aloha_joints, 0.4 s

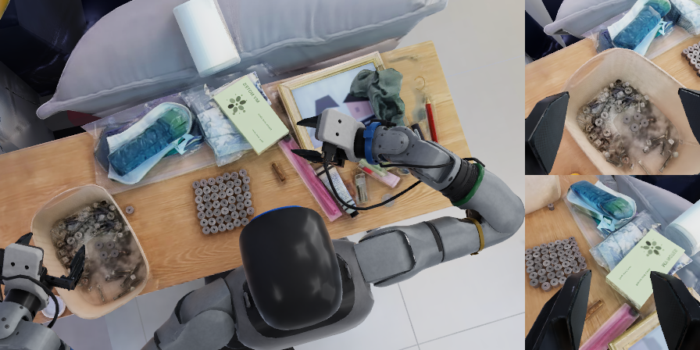R joints -7 -78 -18 -45 83 43 22, 225 -82 163, 44 77 -46, 88 -48 3, 43. L joints 50 69 90 -7 -40 48 -85, 164 337 194, 71 -41 -58, -49 -87 1, 82. Camera -11 54 1205, 18 -5 -98, -29 -96 0
[0.867, 1.206, 1.579, -0.123, -0.701, 0.838, -1.476, 1.00, -0.115, -1.359, -0.316, -0.788, 1.449, 0.745, 0.380, 0.52]

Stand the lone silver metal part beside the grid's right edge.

[0.867, 1.206, 1.579, -0.123, -0.701, 0.838, -1.476, 1.00, -0.701, -1.223, 0.287, -0.753, 1.475, 0.810, 0.173, 0.38]
